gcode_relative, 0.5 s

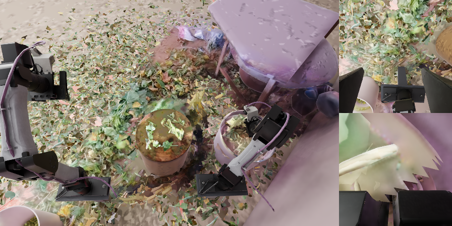R 291 -522 223, 59 7 -81, 27 -96 11, 2. L 274 360 602, 50 2 -87, 2 -100 -1, 87. Camera -162 -48 1218, 50 -3 -86, -3 -100 2

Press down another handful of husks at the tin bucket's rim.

T1 G91 G1 X0.2 Y-1.1 Z-15.0 A-0.1 B-0.1 C-0.2 S2.0
